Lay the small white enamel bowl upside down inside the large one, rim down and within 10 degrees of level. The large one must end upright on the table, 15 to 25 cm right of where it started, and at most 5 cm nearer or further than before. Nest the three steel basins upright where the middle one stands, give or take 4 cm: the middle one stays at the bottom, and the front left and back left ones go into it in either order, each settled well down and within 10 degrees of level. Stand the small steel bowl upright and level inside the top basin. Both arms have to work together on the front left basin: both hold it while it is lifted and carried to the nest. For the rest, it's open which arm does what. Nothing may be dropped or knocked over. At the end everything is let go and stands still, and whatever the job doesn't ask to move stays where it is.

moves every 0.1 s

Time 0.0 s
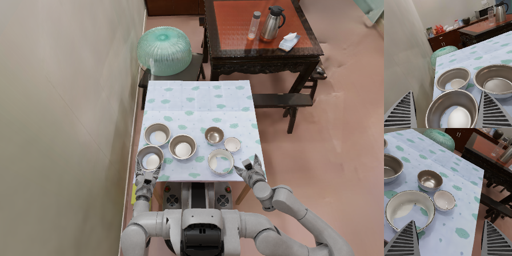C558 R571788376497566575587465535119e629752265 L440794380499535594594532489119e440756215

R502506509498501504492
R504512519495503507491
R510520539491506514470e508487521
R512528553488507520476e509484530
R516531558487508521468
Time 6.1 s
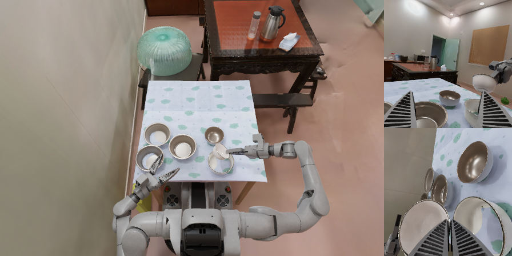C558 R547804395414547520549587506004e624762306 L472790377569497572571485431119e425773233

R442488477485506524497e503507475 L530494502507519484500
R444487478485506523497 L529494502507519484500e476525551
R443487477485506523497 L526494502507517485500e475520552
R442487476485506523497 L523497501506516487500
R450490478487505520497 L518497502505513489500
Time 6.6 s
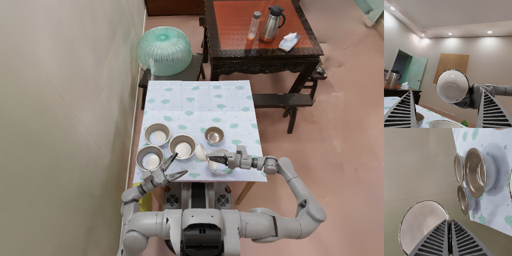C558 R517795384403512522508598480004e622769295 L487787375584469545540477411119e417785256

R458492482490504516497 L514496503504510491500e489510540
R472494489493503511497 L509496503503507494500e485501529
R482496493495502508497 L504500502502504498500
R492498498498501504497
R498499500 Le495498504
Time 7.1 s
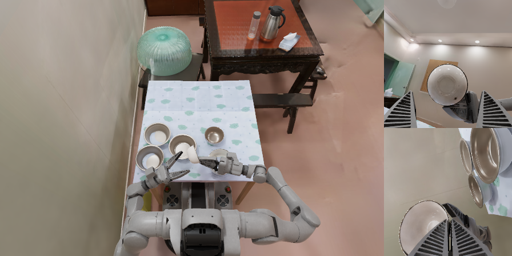C558 R506793380403500524493596472004e617776289 L491786376584461537530477407119e414787267

Le494497503
hold
hold
hold
hold
L507495505
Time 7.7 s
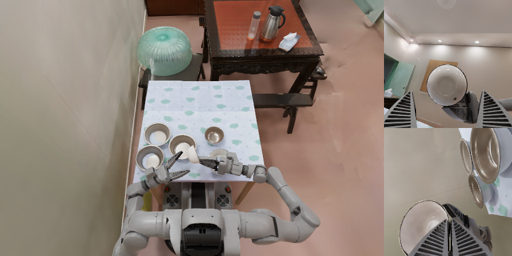C558 R506793380403500524493596472004e617776289 L491786376584461537530477407119e413786268

L515491509
L523486510500502501500e491497513
L526484512e489497517
L519487509
L513490506
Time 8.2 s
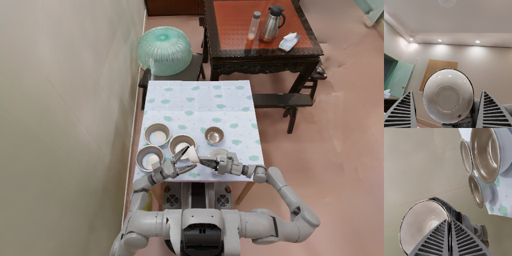C558 R506793380403500524493596472004e617776289 L501780381585461536529477407119e411786272

L507496503501501500494
L503498500501501500494e490495508
L502500499500500500488e488493507
L499501500500500501488
L500500499500500501488
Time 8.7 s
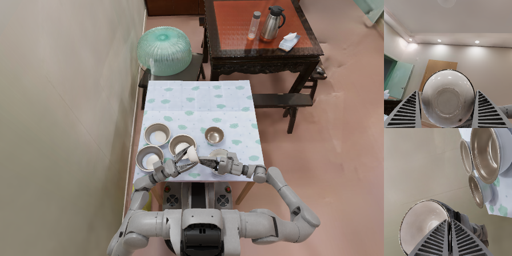C558 R506793380403500524493596472004e617776289 L502780382585461536529477407099e408785275

L501500499500500500488
L502501499500500500488
L501501500500500500488
L501500500500500500494
L501500500500500500494
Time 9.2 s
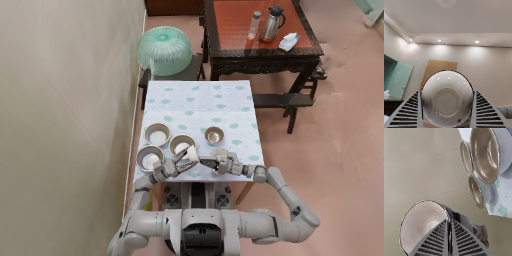C558 R506793381403500525493596472004e617775289 L502780382585461536529477407093e408785274

R499500499500500500523 L501500500500500500494
R499500499500500500523 L500500499500501500504
R509500497500500500517
R519501496
R537504492501499497500 Le491494505
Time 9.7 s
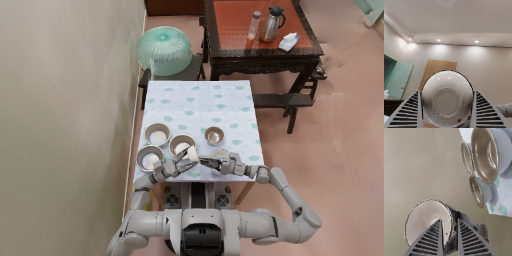C558 R512792380403499525492596473025e619773288 L503780382585460535528477407093e408784275

R551506490502499495500 Le490493506
R552511497508498486500 L504505502502502506500
R548516504513497479500 L510508503502504510500
R545514510516496476500 L519515505504510519500
R544515510517496475500 L527520505506514526500
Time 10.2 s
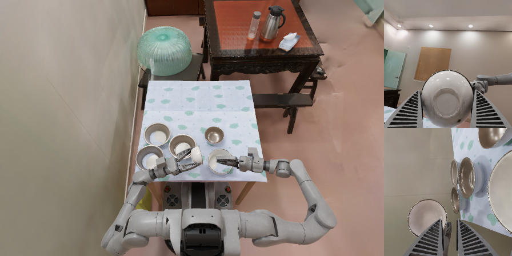C558 R537796382406524524523597494025e628760289 L508785383594477525522486404093e402780285

R543514511517497475500e507485500 L528520507507515529500
R541516509516497476500e504491497 L529520508507516530500e478467560
R541518507516496476500 L528520509507516530500e485466565
R540515508516496476500 L525519512508515530500
R539514509516496476500 L525517512509515530500
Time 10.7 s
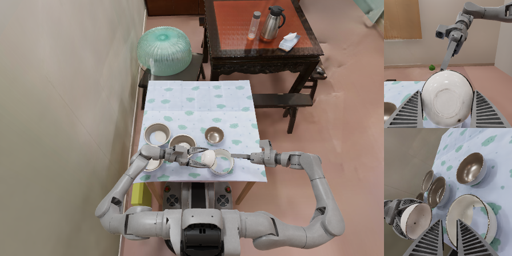C558 R560802389424556532564573525025e630755287 L524800384596529497497502400093e397766315

R539515508516496476500 L525514513509516529500
R539514509516496477505 L526512513508516529500
R539514508516496477505 L527511516508515529500e538454581
R531516509515497479500e500499476 L528511516509515528500e549446578
R522520507513497482500e499500474 L525509520510515527500
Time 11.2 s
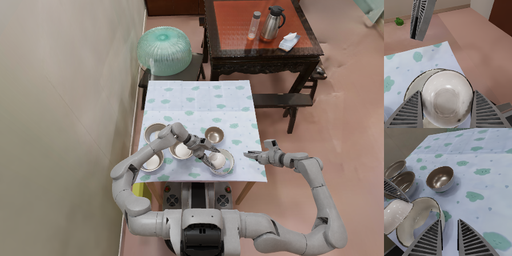C558 R581809396449572548584530545029e629756280 L537813387563575480466503406093e416749351

R508526502508498488500 L524506516508513523500
R494525500504499494500 L522505512506511519500
R492518501502499497500 L514505508504508513500e545457523
R493511501 L509502507503505508500e530465514
R497505501 L502499508502502504500
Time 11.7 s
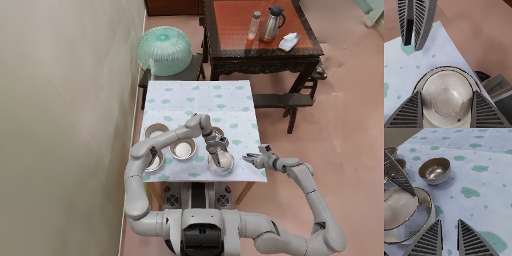C558 R579818396455574550585520548029e628758275 L545816391539590478452500412093e440730366

L499500504
R501500502 L496503501
R501500502 L495504499
R502500502 L495505499
L495505499
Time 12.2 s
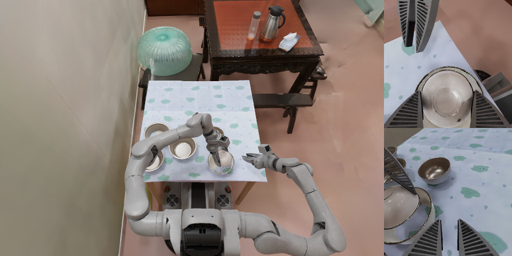C558 R579818396455574551586519548029e628758275 L545816391538590478452499412093e441729366

L497503500
L498502501
hold
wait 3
L499509500502500502500
L499519500503500504500
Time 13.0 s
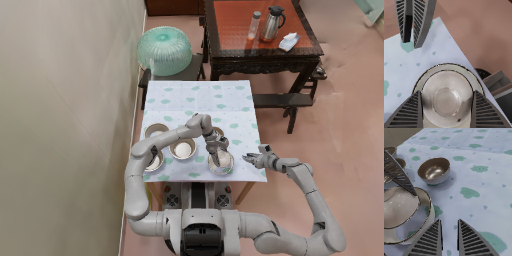C558 R580818396455574551586519548029e628758275 L544819391536591480452500412093e442729366

L499528499504500506500
L500534497505500508500e518494503
L500534498505499508500e521491503
L501525503505499507500
L501518501503500505500
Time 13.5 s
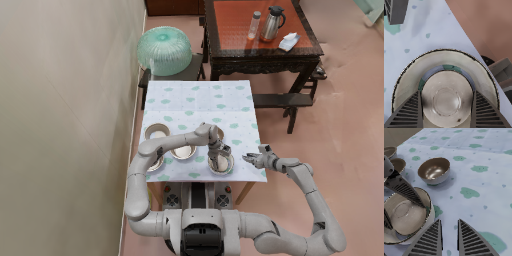C558 R580818396455574551586519548029e628758275 L543835391525596487452500412093e449728367

L501512500503500503500
L501506501e506490501
L501503499e505487502
L502496504501501500516
L501497502500501500516
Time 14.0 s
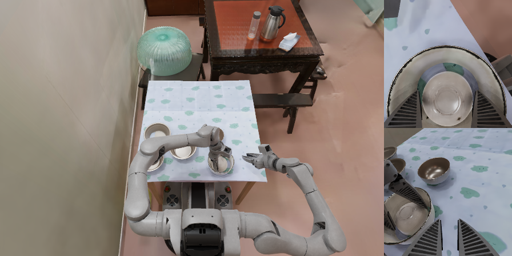C558 R580818396455574551586519548029e628758275 L543837391523597489452501412102e452725367

L501499499500500500510
hold
hold
hold
hold
L500490499499500499500
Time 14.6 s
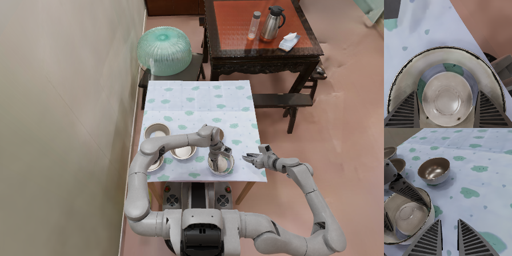C558 R580818396455574551586519548029e628758275 L544837391523597489452501412107e451724367

L500480499498500497500
L497460502497500495500
L495445503496500494500e478470500
R496500500 L475458513496492494494e461476497
R493501500 L457475523497485494494
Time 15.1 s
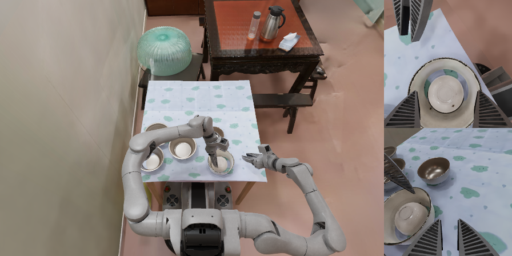C558 R579819396455574551586519548029e628758275 L539818392534593484458499409102e439717366

R484501500 L441490529497479494488
R477502500 L435498528496477495488
R475501500 L432503526495477495488
R477501501 L435503526495478495490
R481500501501500501500 L444504521496481496488
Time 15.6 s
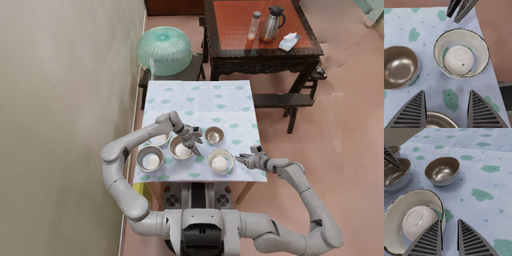C558 R568821397455574551586519548029e627760277 L510815406548588493494495400077e412720356

R485499501e496508503 L454503517497484497492
R489500500 L469503510498489498500
R492499500 L479503507498493499500
R496500499 L490502502
R498500499 L496501501
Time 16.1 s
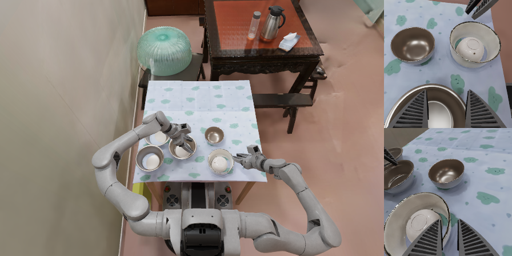C558 R565820397455573552586519548029e627762278 L499816411551586497508492401072e404721351

hold
hold
R495506503
R491513507
R490513514
R490514517501500499500
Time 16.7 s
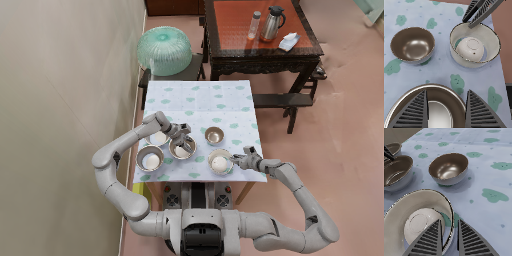C558 R560828399454574550585520548029e626763281 L499816411551586497508492401072e404721351

R493508516
R497501514
R499500508501500500493e495508506
R501499505500500500493e495508503
R500499501500500500475
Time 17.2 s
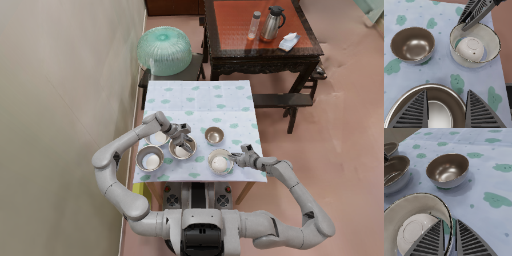C558 R559829403455573551585519548014e625765285 L499816411551586497508492401072e404721351

R501499500500500500479
R500500499500500500494
R500501498500500500494
R500501499500500500494
hold
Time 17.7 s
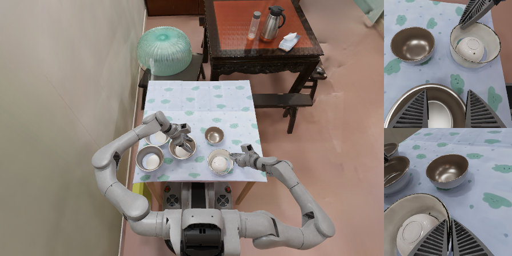C558 R559829403455573551585519548006e625765285 L499816411551586497508492401072e403721350

hold
R501493500 L490499504500497499500
R503485500 L481499508499493499500
R523484498500504500494 L460499516498486497494
R541488495499507500495 L444498523496480495494
R552501487497509500495 L433500527496477495488
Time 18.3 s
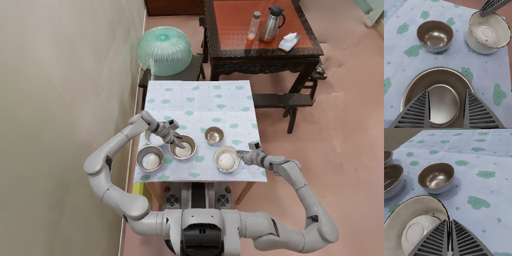C558 R571821404459573555589518543006e626763281 L482814418556583505529486405063e396721343

R560507487498510500495 L433500527496477496490
R563509486498510501495 L432500526496477496490
R562509486498510501495 L432499526495476495495e488507481
R559507489498510501495 L431500526495476495491e491508484
R555506490499510501495 L433508519493477495494
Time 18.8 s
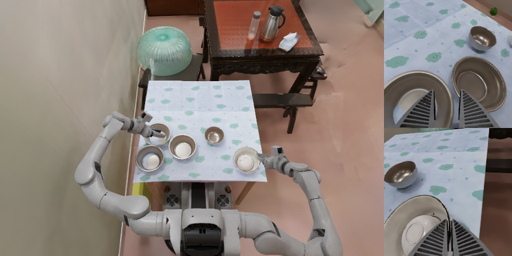C558 R603822399469573561595518527006e625763269 L450812433558578523562475426044e390722334

R539510493499507501495 L434503522495477495492
R523515496499504501495 L433499525496477495495
R510513499 L438504524495478495491
R506512500 L446505523496480495494
R502507500 L469512518498487497500e508511511
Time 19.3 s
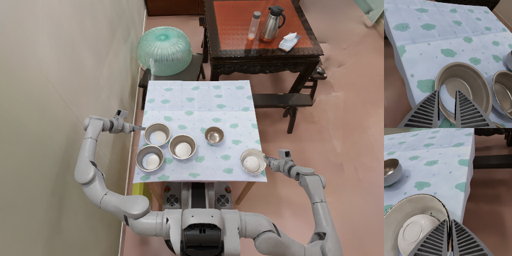C558 R612828397471573562596519522006e624763266 L419813445554575539582464455030e390722335

R501503499 L486521512499493498500e508515511
R500501499500500500521 L499528502497498499500
R500501499500500500521 L502520501
R500501500500500500516 L503508502
L501504501
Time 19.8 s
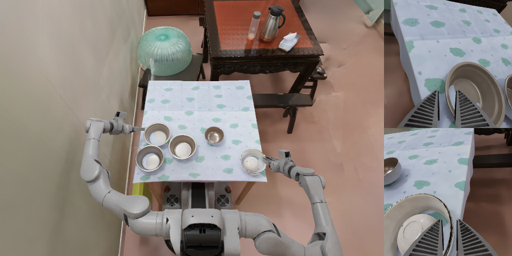C558 R612828397471573562596519521025e624763266 L417820447553575539583462460030e393726339

hold
hold
hold
R502493497 L505508504
R503486494 L509514507
R504475488 L513519510501500500500
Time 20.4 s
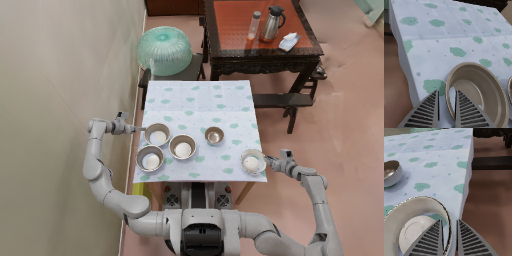C558 R613823396472573562596518521025e624762265 L420824449553575539583462459030e395728341

R505466483 L514523511
R504469484500500500505 L513518508
R501475486499500500505 L509512506
R499483490e505487495 L503506503500499501492
R499490494e506486495 L502502501500500501492
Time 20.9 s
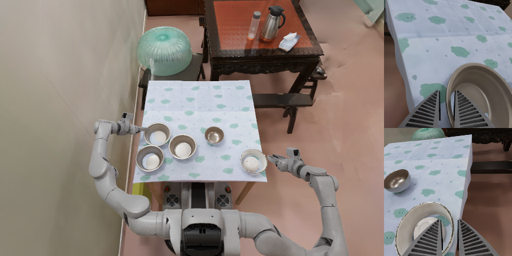C558 R615809391472573562596519521028e626758262 L424830452553575540584463460024e399731344

R500498496 L501501499500500500475
L500501500500500500479
L500500500500500500492
L500500500500500500492
L500500500500500500492
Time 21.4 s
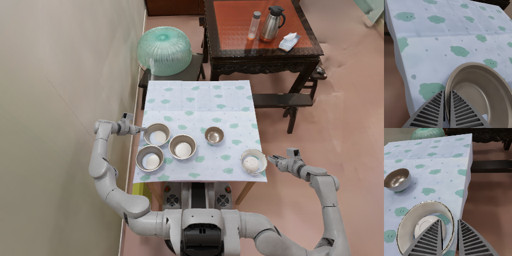C558 R615809390472573562596519521028e627756262 L424830452553575540584463460009e398731344

hold
R490500502500499501500 L500488500
R480500503500498501500 L500476500
R459498506500495501500 L503455500
R443497508499492501500e507492516 L506441500500501499492
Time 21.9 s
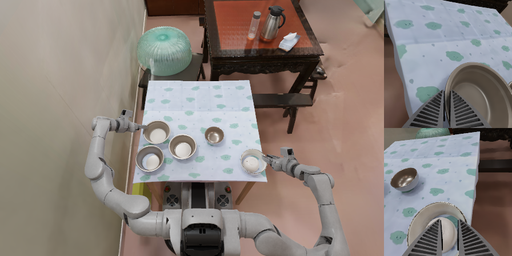C558 R603809392468573560594521525028e627756265 L425819452553575539583462459009e396727341

R435495510499491501500e510486521 L523450493500507499492
R434498509499491501500 L540465489500511500492
R434497509499491501500 L556483482500514500492
R434494512500491501500 L566493479501516500492e502508502
R437493513500492501500 L570499476500517500492e506511506
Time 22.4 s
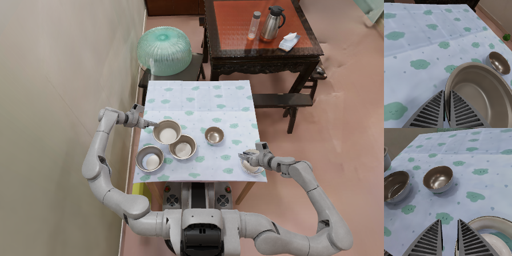C558 R569809396457574552589526538028e632749277 L449806444560575528573463442009e395724341

R441493512500492501500 L571504474499518500492
R453494511501493500500e504479533 L560504479499515499492
R463495509501495500500e502481529 L548503485500512499492
R472488512503496500500 L527506493501507500492
R477491509502497500500 L513508497501503500492
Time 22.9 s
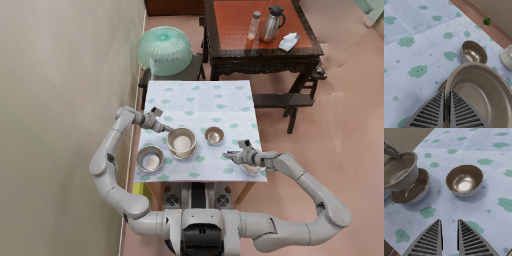C558 R548812397451575545585529545028e633742291 L472810436565575515560462429009e399727345

R479485513503497500500 L503507499
R479480518504497500500e497511523 L502503499
R474477520505496501500e490529527
R467476519505496502500
R472484512503496502500
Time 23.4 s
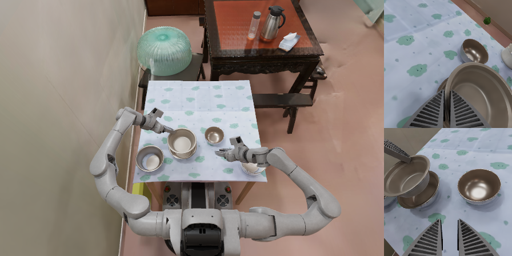C558 R537810400448574543582529549028e630751302 L472811435565575514560462429009e399728345

R479488508502497501500e483529519
R491494506e488520511
R493496501
R498497501
hold
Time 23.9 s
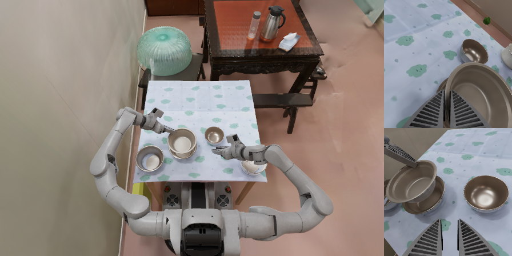C558 R533807402447573543581529551028e626758306 L472811435565575514559462429009e399728345

hold
hold
hold
L500509500
L500519501
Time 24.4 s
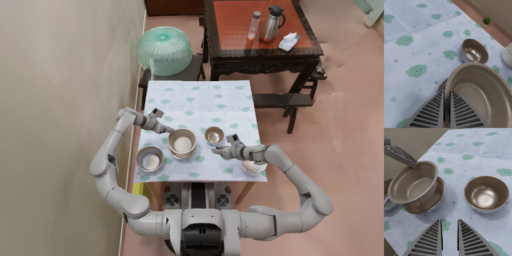C558 R533807402447573543581529551028e626758306 L473813436565575515559463428009e399729345

L499528500
L498532499500500501492
L498526499
L499517499
L499508500
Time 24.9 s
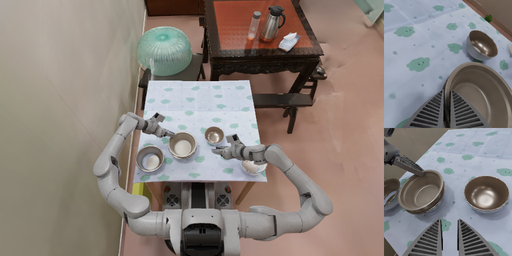C558 R533807402447573543581529551028e626758306 L472823436564575515559463428009e401733346

L499504500
L499502500499500500522
L498502499499500500522
L499499500500500500518
hold
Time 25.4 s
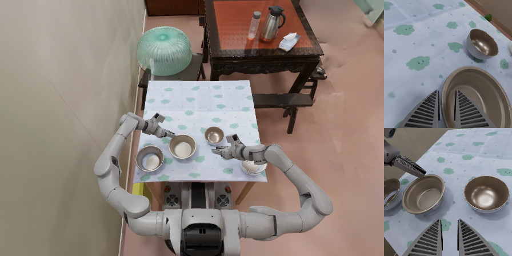C558 R533807402447573543581529551028e626758307 L472824436564575514559463428029e401733346

hold
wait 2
L495491499
L491481498
R489501501500499501500 L475473491498499501500
R478502502500497501500e484518516 L461470485497498503500
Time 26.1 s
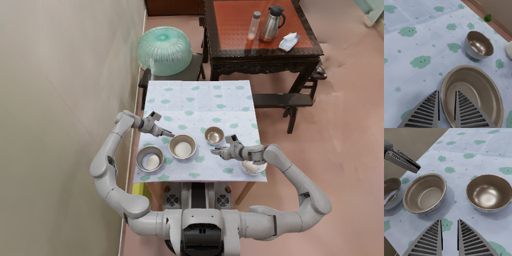C558 R530808402446573542580529552028e624760309 L466817433564576513560462429029e398729344

R457499507500494501500e471525534 L445480480495497505500
R439499511500493502500 L437490476494496506500
R428491515501492503500 L434493475493495507500
R426492515500491503500 L434493474493495507500
R426492516501491503500 L436492475494495506500
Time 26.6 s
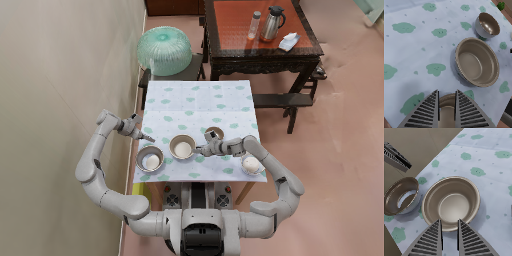C558 R500812406440574532572533561028e604770329 L435812420554584507568462438029e391719336

R427493515501491503500 L436493476494495506500
R426495512500491503500e452494537 L445497479494496505500
R426496511499491503500e452489535 L454500484496497504500
R431495515500493504500 L471504495499498503500
R433500512500493503500 L485511501
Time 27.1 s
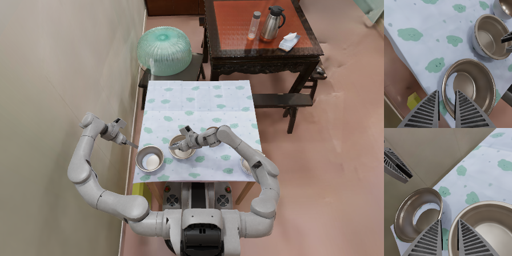C558 R465814411434572521561536570028e580769345 L412815412547588503574463445029e389713333

R450510508500495502500 L496518498
R466516506500497502500 L499517497499499500500
R483517504 L500509499e503496505
R491512503 L501504500e503493505
R496505503 L500494507
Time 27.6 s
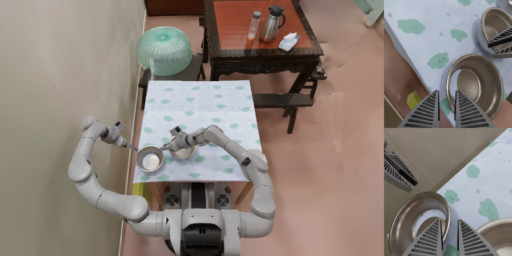C558 R453821413432571518558537573028e570768348 L411820410547588503575462446029e389713334

R498501501e503498501 L501496504
Re504498501
R500497504
R500498503
R500499502
